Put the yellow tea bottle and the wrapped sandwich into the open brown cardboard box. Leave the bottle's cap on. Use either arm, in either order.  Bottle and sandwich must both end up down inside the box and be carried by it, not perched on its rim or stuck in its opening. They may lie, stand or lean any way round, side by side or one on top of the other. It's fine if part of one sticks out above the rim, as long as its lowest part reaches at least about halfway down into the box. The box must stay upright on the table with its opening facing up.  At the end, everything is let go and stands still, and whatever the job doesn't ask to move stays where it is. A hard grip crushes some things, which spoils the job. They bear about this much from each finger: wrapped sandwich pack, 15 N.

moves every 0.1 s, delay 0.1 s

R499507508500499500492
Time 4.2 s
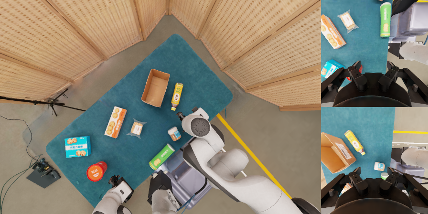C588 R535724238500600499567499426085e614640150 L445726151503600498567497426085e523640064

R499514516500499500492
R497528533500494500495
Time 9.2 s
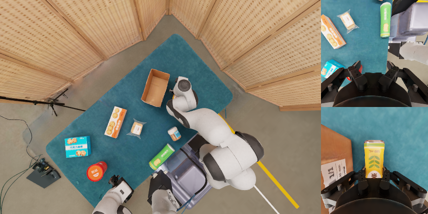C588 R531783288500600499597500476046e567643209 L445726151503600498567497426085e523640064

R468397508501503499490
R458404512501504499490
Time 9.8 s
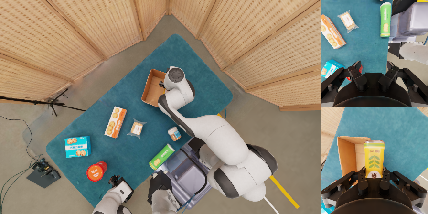C588 R510747293496600500596503473046e572638200 L445726151503600498567497426085e523640064

R444496524500504495490
R461507521500504496490
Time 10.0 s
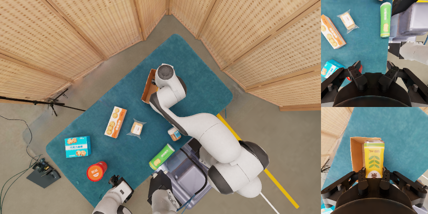C588 R500744295497600500596503473046e567640203 L445726151503600498567497426085e523640064

R480506516500503496490
R493499511499503497490
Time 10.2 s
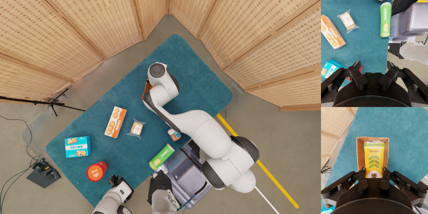C588 R494747298498600500596502473046e562643207 L445726151503600498567497426085e523640064

R498491507500503498490
R499486505500503499490
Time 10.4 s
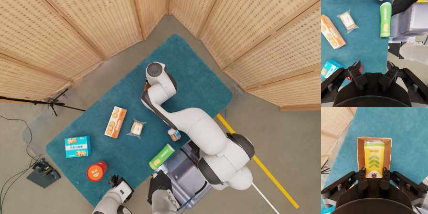C588 R492749299499600500596500473046e560645209 L445726151503600498567497426085e523640064

R500484503500503499490
R501485503500503499490
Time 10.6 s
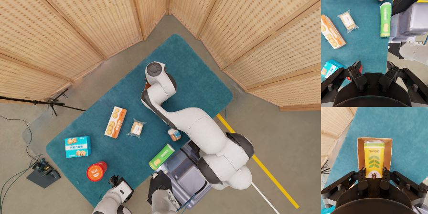C588 R492749299499600500596500473046e559645209 L445726151503600498567497426085e523640064

R501487502
R502491502
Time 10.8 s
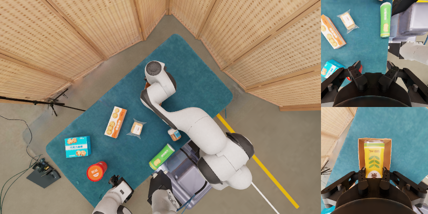C588 R492747300500600499596500471046e559645209 L445726151503600498567497426085e523640064

R503496500
R503499499
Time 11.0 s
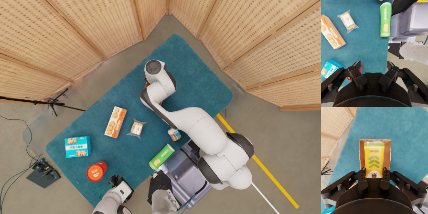C588 R492746300500600499595500470046e560645209 L445726151503600498567497426085e523640064

R503500498
R502500498
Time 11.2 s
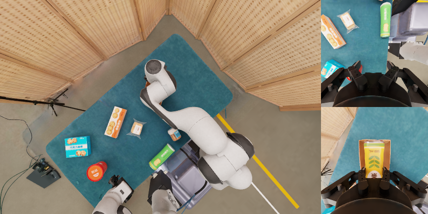C588 R492746301500600499595500470046e560645209 L445726151503600498567497426085e523640064

R502500498
R501500498
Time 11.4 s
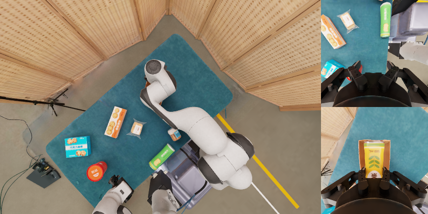C588 R492746301500600500595500470046e560645209 L445726151503600498567497426085e523640064

R501500498
R502500498
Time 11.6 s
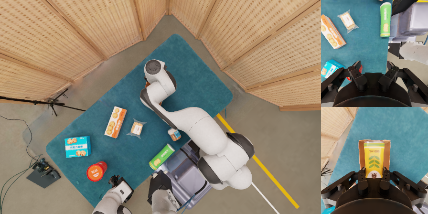C588 R492745301500600500595500470046e560645209 L445726151503600498567497426085e523640064

R502501498
R502501498
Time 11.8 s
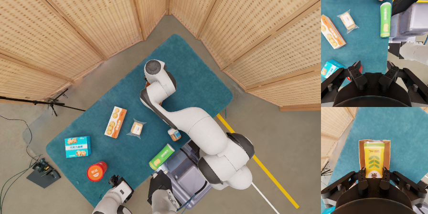C588 R492745300500600500595500470046e560645209 L445726151503600498567497426085e523640064

hold
hold
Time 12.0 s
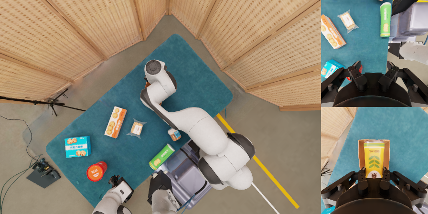C588 R493745300501600500595499470046e560645209 L445726151503600498567497426085e523640064

hold
hold
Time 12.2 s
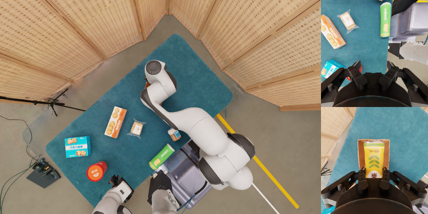C588 R493746300501600499595499470046e560645209 L445726151503600498567497426085e523640064

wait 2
R499511500
R498521500
R498539500
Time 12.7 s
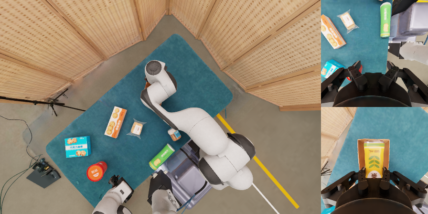C588 R493746299501600500595499470046e560645209 L445726151503600498567497426085e523640064

R498554501
R498564503
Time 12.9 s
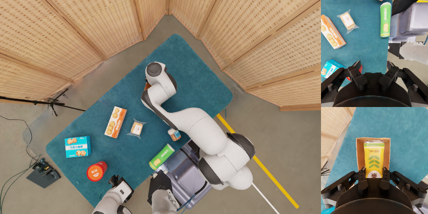C588 R493750299500600500596500470046e560645209 L445726151503600498567497426085e523640064

R497569504
R496568505
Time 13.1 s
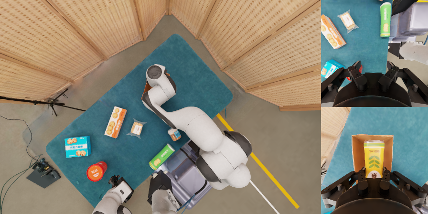C588 R493759298501600500596499471046e558647211 L445726151503600498567497426085e523640064

R495564505
R495552505
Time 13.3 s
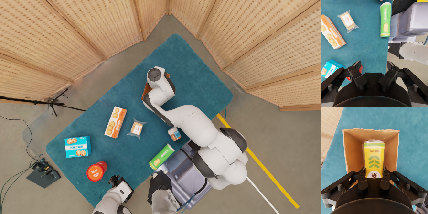C588 R494769298502600500596498471046e555650214 L445726151503600498567497426085e523640064

R494541505
R494531505
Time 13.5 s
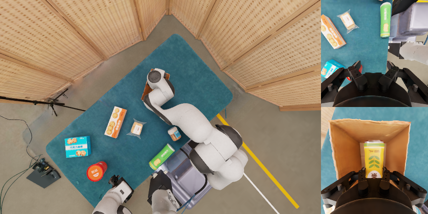C588 R494777298502600500596498471046e553653216 L445726151503600498567497426085e523640064

R494524505
R494517505499501502519
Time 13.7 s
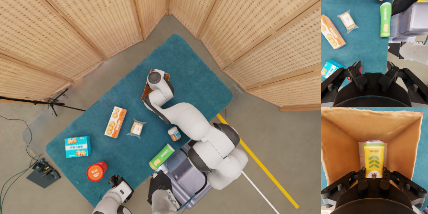C588 R494781298503600501596498471046e551655217 L445726151503600498567497426085e523640064

R494512505499501502519
R494509505499501502519
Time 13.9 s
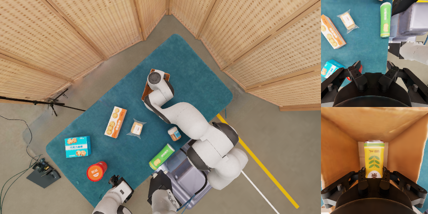C588 R494783298503600501596498471051e551656218 L445726151503600498567497426085e523640064

R494508505499501502510
R496510503
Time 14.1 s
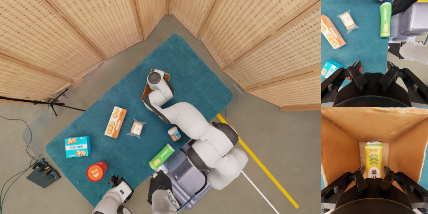C588 R493782299502600501596498471064e551656218 L445726151503600498567497426085e523640064

R497511502
R498511502
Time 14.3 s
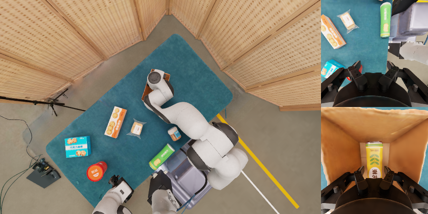C588 R493782299501600501595499470065e551656218 L445726151503600498567497426085e523640064

R498510503
R498508504
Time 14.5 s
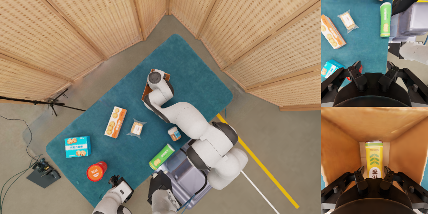C588 R493783299501600500595499469065e551656218 L445726151503600498567497426085e523640064

R498505503
R498503503
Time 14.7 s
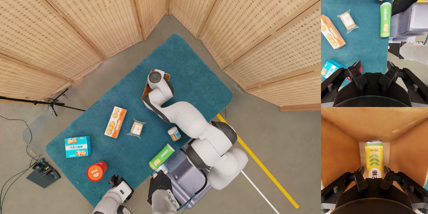C588 R493784299501600500595499470065e550657219 L445726151503600498567497426085e523640064

R498502502
R498501502
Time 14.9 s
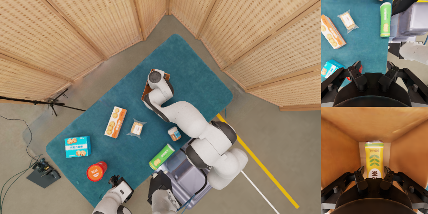C588 R493784299501600499595499470065e550657219 L445726151503600498567497426085e523640064

R499501501
hold
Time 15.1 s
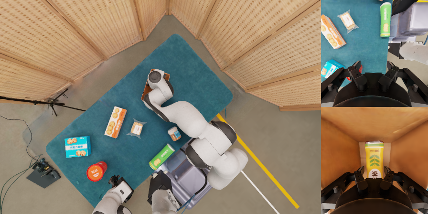C588 R493785299501600500596499470065e550657219 L445726151503600498567497426085e523640064

hold
hold
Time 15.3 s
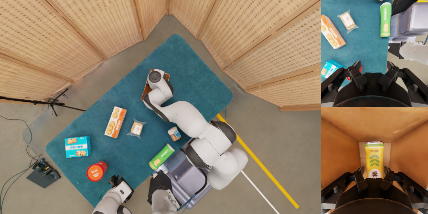C588 R492785299501600500596499470065e550658219 L445726151503600498567497426085e523640064

R501492498
R502484497
R503470496
R503456496
R504434495
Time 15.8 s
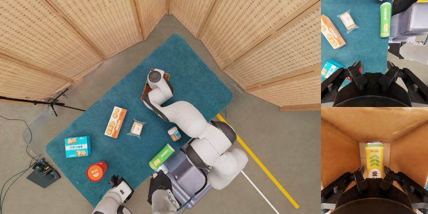C588 R492783300500600500595500470065e550657219 L445726151503600498567497426085e523640064

R505418493
R501421484499500499520
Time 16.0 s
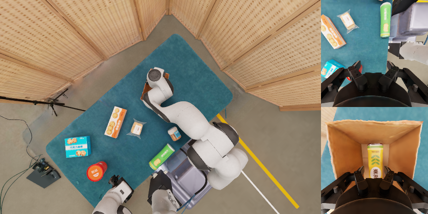C588 R491776301499600501595501470065e552655217 L445726151503600498567497426085e523640064

R497431475499500498520
R487453455498501495516
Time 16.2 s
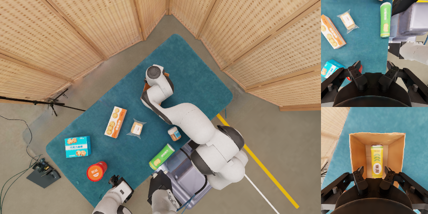C588 R489764301497600501596503471073e555651214 L445726151503600498567497426085e523640064

R477470439498502492508
R469486427497502488500
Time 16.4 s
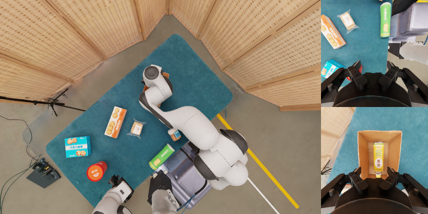C588 R485757296497600500596503471085e556648211 L445726151503600498567497426085e523640064

R465494421497502485500
R466498421496503481500
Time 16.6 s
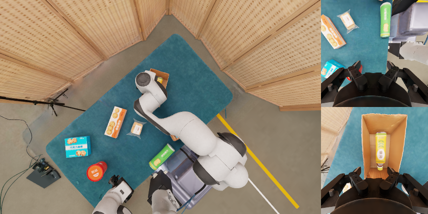C588 R477756285501600498596498471085e554648207 L445726151503600498567497426085e523640064

R467500426496504479500
R466504432496504478500
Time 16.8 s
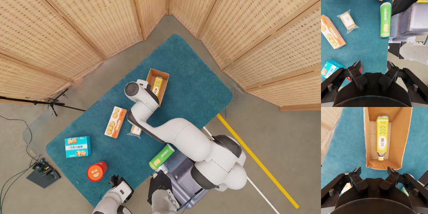C588 R470756271508599494595490471085e550648205 L445726151503600498567497426085e523640064

R465507436497504477500
R465514440498504479500
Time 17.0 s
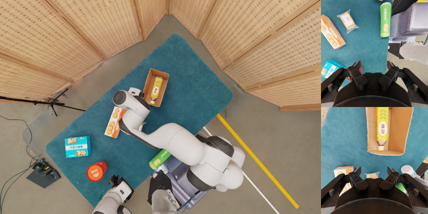C588 R463757259517598490594481471085e545651203 L445726151503600498567497426085e523640064

R465520442499504480500
R472530451500503484500
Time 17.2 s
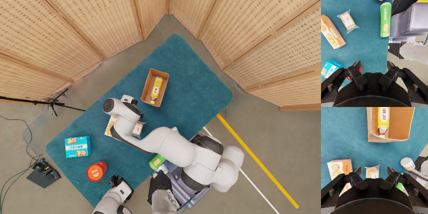C588 R456760248525596487591472471085e539656202 L445726151503600498567497426085e523640064

R479537459501503487500
R492533477502502491500
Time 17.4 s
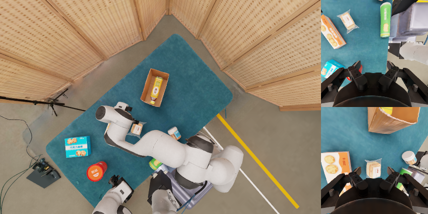C588 R451766238531594485589466471085e532662201 L445726151503600498567497426085e523640064

R502526490502502493500
R507510501503502495500
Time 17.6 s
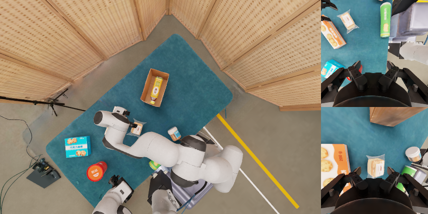C588 R448774233534593485588463471085e528667201 L445726151503600498567497426085e523640064

R507497506503503497500
R506490507504502498500
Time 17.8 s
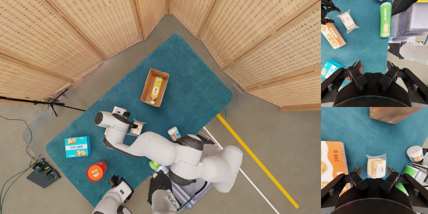C588 R449777232536592484587461471085e527669201 L445726151503600498567497426085e523640064

R505488507504502498500
R506488507504502498500
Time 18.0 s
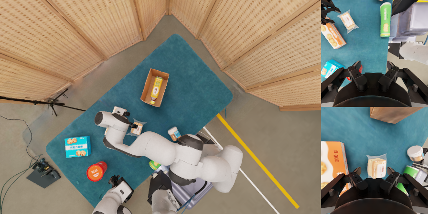C588 R448777232536592484587461471085e527669201 L445726151503600498567497426085e523640064

R507489507503502498500
R508490506503501498500
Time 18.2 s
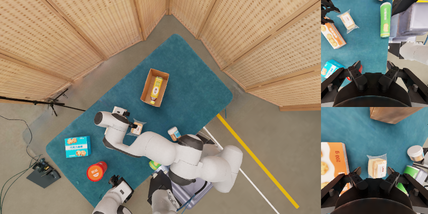C588 R448777233536592485587461470085e527669201 L445726151503600498567497426085e523640064

R508491503
R507493500
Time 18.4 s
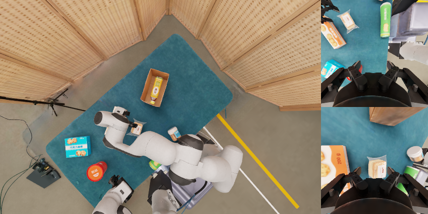C588 R448776234536592486587461468085e527669201 L445726151503600498567497426085e523640064

R506495497
R505498496
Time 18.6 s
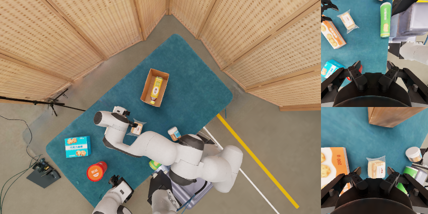C588 R449775235537592487586461468085e527668201 L445726151503600498567497426085e523640064

R504501497
R504502498
